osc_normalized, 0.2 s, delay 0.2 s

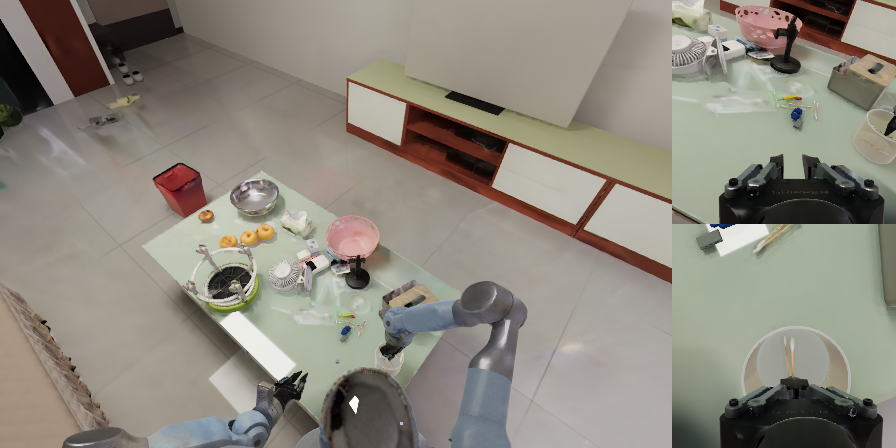R 441 -169 61, 0 1 -100, 37 -93 -1, 1. L 361 144 174, 70 -42 -58, -38 -90 19, 22. Camera -103 45 1387, 69 -3 -73, -5 -100 -1

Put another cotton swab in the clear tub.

[-0.001, 0.004, 0.009, 0.004, 0.000, 0.002, 0.73, 0.000, 0.000, 0.000, 0.000, 0.000, 0.000, 0.56]
